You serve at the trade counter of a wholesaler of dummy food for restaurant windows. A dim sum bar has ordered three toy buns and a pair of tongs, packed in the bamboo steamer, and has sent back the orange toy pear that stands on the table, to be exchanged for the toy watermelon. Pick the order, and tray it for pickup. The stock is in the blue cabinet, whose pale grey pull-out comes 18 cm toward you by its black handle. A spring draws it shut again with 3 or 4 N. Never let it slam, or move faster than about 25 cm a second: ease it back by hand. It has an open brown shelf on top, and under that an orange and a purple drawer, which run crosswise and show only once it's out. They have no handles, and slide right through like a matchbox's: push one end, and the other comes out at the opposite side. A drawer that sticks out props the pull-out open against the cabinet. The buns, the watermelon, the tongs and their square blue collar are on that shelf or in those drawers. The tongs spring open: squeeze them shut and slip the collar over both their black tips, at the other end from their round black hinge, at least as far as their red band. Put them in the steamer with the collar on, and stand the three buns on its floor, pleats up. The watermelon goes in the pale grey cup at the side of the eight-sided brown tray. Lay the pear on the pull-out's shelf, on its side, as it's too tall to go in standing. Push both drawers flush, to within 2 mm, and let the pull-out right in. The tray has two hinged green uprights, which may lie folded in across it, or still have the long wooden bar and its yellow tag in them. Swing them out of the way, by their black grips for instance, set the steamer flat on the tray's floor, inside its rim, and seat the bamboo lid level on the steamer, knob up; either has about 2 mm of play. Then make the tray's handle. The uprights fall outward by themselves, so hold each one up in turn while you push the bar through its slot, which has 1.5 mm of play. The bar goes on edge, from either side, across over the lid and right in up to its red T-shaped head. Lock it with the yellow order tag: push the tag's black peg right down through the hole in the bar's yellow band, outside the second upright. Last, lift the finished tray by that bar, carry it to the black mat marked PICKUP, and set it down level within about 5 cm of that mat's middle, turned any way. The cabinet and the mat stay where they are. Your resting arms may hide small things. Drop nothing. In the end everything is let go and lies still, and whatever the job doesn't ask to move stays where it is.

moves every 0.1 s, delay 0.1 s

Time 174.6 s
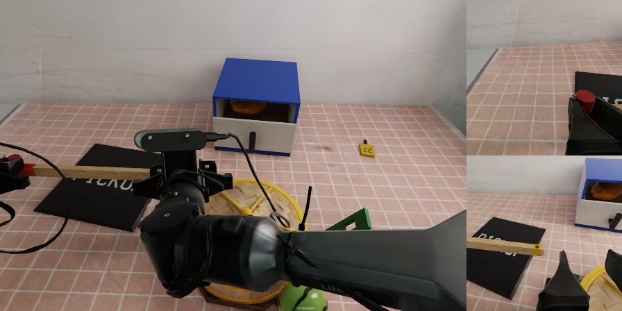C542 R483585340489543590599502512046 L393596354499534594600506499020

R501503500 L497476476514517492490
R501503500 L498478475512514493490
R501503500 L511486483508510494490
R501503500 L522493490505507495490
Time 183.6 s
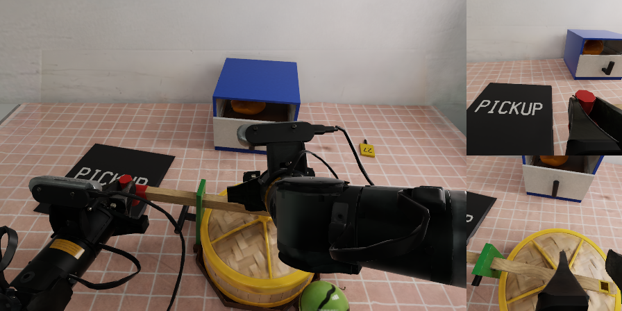C542 R521584328503566575600494502047 L457589333517518597599499483020

R524479494501503507500 L502496503
R524481494501504507500 L502495503
R527483493501505506500 L502496503
R533485491500506507500 L502496503
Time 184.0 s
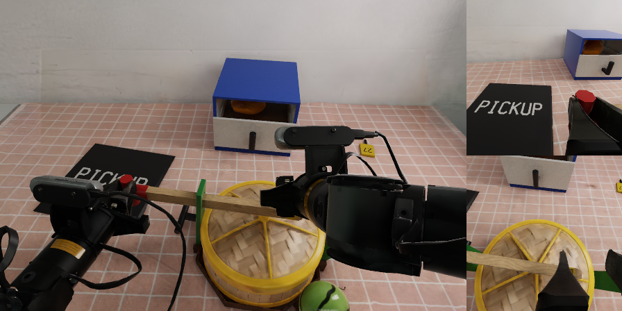C542 R533585324506571570600495497047 L457589333517518597599500483020

R522483495502504506500 L501497502
R524485495502505506500 L501498501
R527487494501506506500
R535489493500507506500
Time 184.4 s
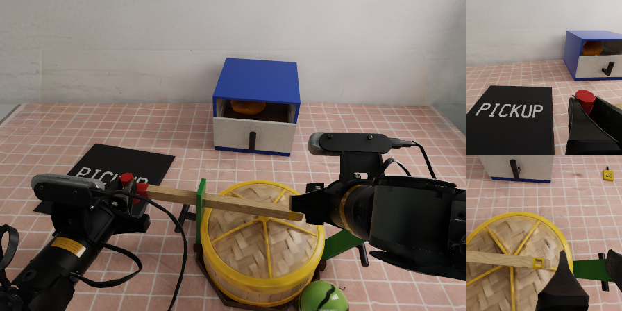C542 R543587321510574566599496490047 L457588333517517597598501483020

R523487496501505506500
R515497499503504505500
R510508500503503505500
R507507502504503505500
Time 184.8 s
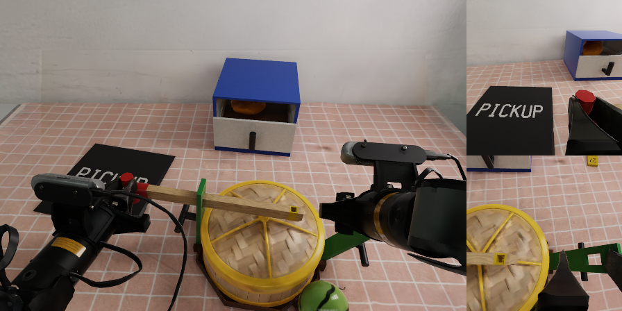C542 R553591317514578561599495484047 L457588333517517597598501483020

R489496507506501506500
R482491509506502503500
R472484511506502502500
R466477512506501503500
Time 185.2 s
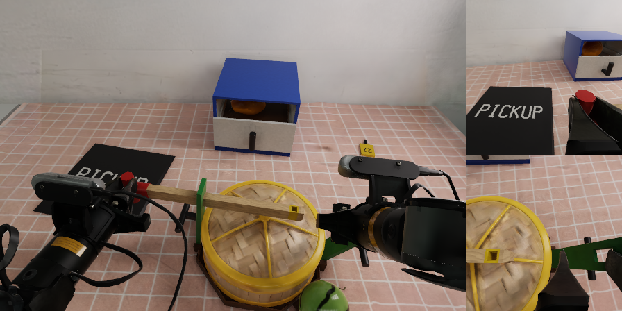C542 R552596317513579560598497483047 L457588333517517597598501482020

R467471513507501504500
R469472512507500505500
R473475510506500505500
R475476509506500505500
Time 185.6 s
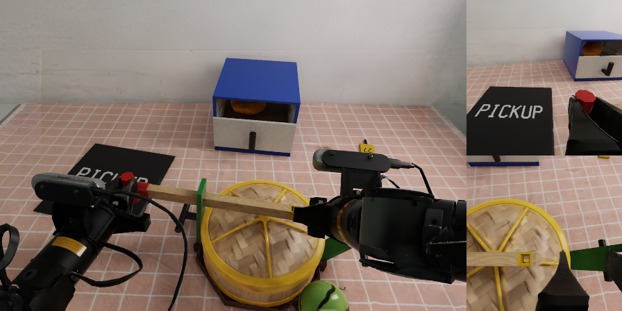C542 R544594319514579560598496482047 L457588333517517597598501482020

R477477508506501505500
R479478507506501505500
R481478507506501505500
R483478506506500505500
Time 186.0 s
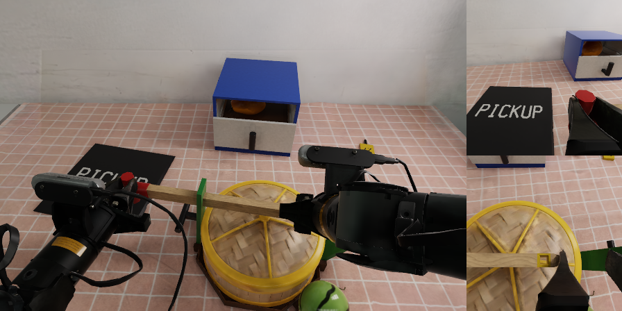C542 R540593320515579560598495482047 L457588333517517597598501482020

R481478507506499506500
R478478508506499507500
R477478508506499507500
R478479507506498507500
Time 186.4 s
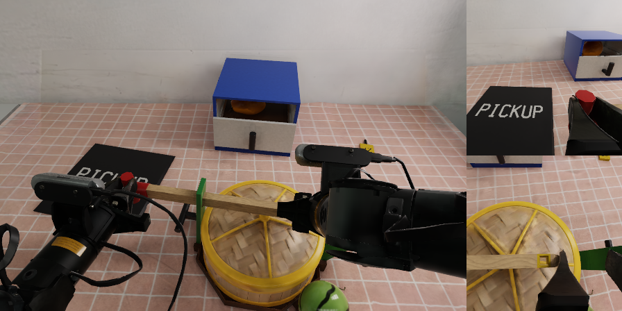C542 R540593320518579559598492480047 L457588334517517597599501483020

R479479506507498508500
R479479506507497508500
R479479506507497508500
R479479506507497508500
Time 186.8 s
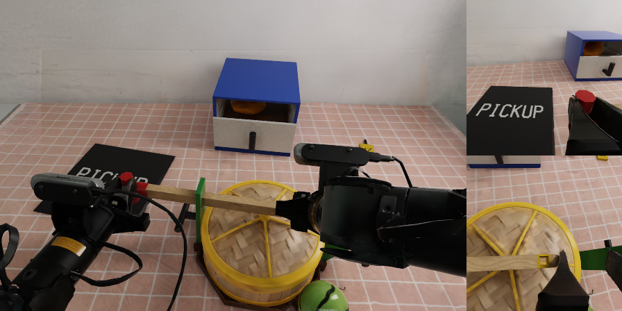C542 R540593320519578559597492478047 L457588334516517597599501483020

R480481506506496507500
R483485505505496506500 L502500500
R486489504504496505500 L504499500
R489492503503497505500 L505499499
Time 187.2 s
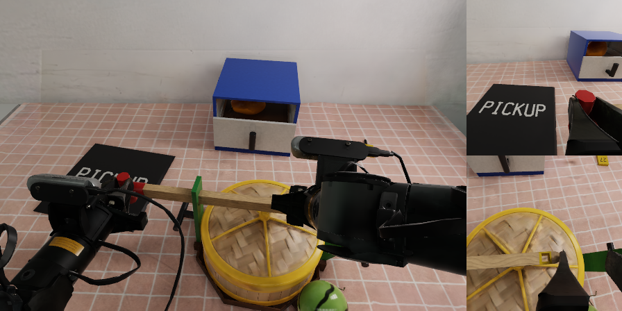C542 R536590322515577562598497480046 L456588334515517597599500484020

R503498501
R517503499498505496500 L497500501
R518504499498505495500 L497500501
R516504499498504495500 L497500501
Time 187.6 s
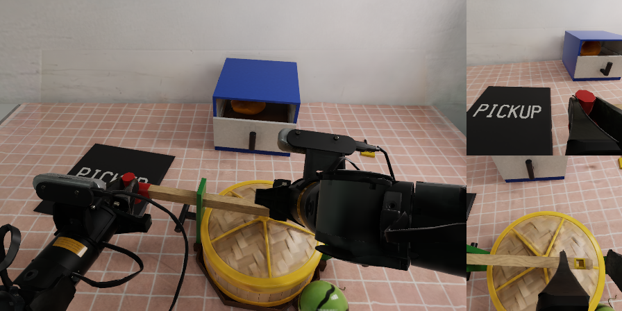C542 R530587322507576565599504485046 L458588333518517597598501482020

R511504499499503497500 L497500501
R506504499 L497500501
R502503499 L497500501
L498500500
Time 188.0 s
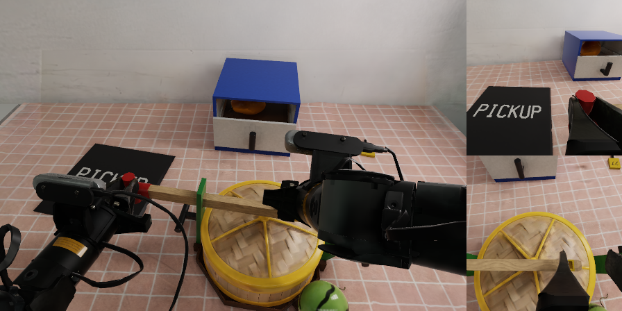C542 R533588322511576564598501482046 L458588333518517597598501482020

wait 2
R513493498501499501500 L504500499
R525485496502499503500 L510500498500498500490
R528483496502498503500 L511500498
R530486496502497503500 L512500497
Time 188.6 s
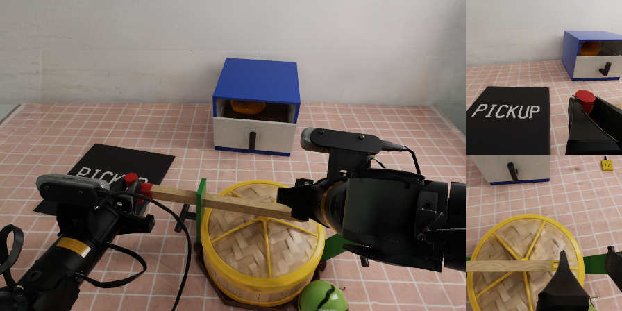C542 R539585321511575565598502481046 L460588333517517597598501482020

R534492495501497502500 L512500497499498500490
R535495494500497502500 L512501497
R535502494499498500500 L508501498
R535508494498498498500 L504501499
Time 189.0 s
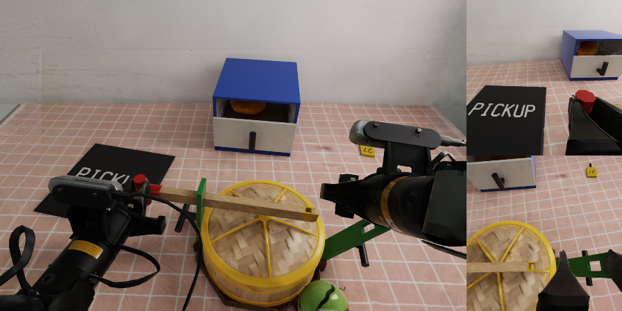C542 R552582320510574566598503481046 L463588332516517597599501484020

R534512494497499497500
R518523497498498498500
R502533500
R493526502
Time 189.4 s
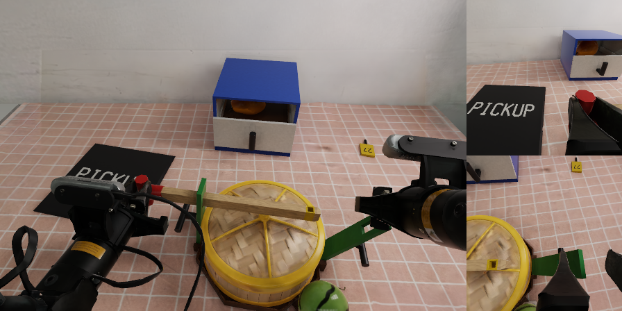C542 R563587317513576563598499481046 L464588332515518597599501484020

R481512505
R470500507
R462493508
R462489508
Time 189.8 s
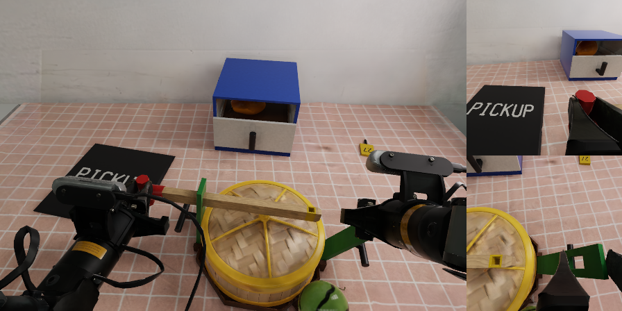C542 R558592318512576564598500482046 L464588332515517597599501484020

R470490507
R474493506
R477495505
R479496504
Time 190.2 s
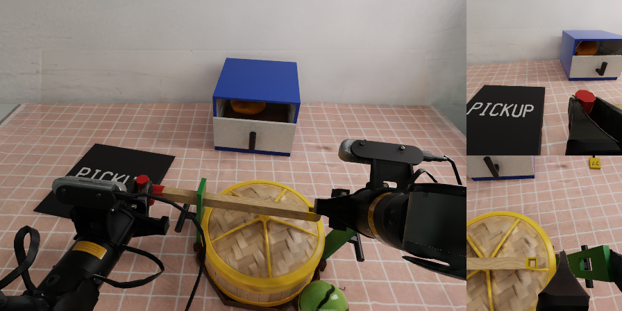C542 R550589320512576564598500482046 L464588332515517597599501484020

R481497503
R484497503
R485498503
R488498502
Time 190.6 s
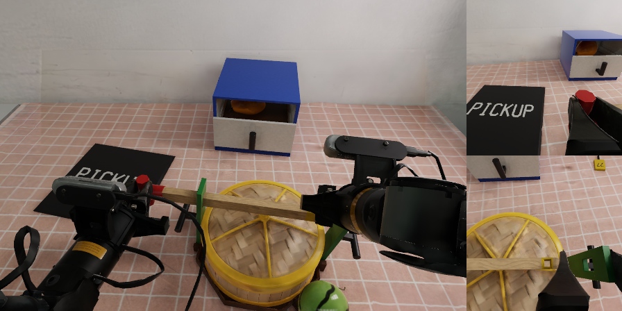C542 R546588321512576564598500483046 L464588332515517597599501484020

R488499502
R487499502
R486499502
R489500501
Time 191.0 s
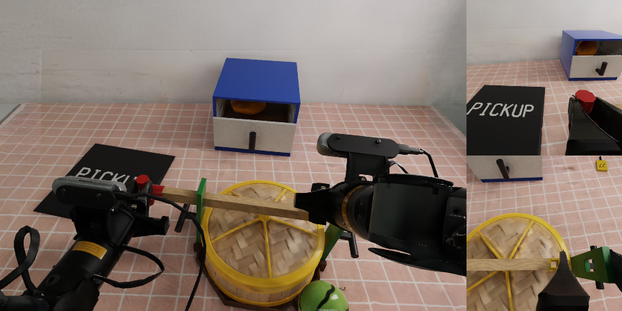C542 R543588321512576564598499483046 L464588332515517597599501484020

R492500501
R493500501
R494500501
R494500501
R494500501
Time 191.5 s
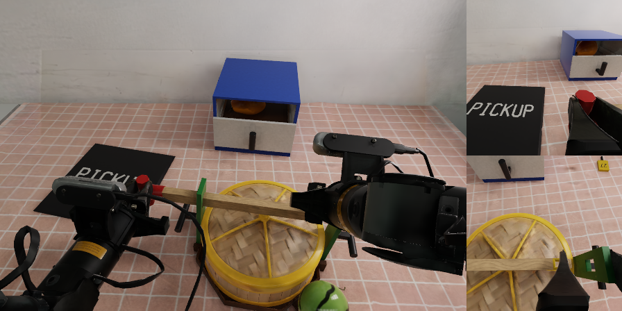C542 R542588321512576564598500483046 L464588332515517597599501484020

R495500500
R496500500
R498500500
hold
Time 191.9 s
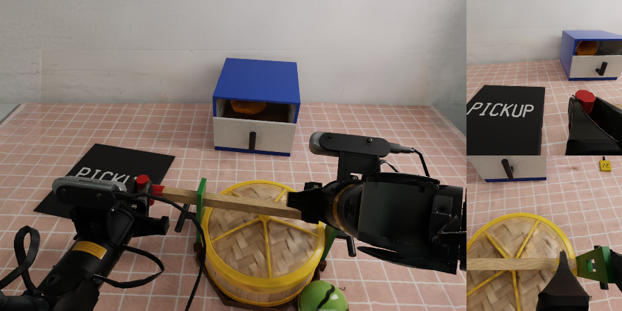C542 R541588322511576564599500483046 L464588332515517597599501484020

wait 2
L502500500
L505500500
L507500499500500499490
L507500499
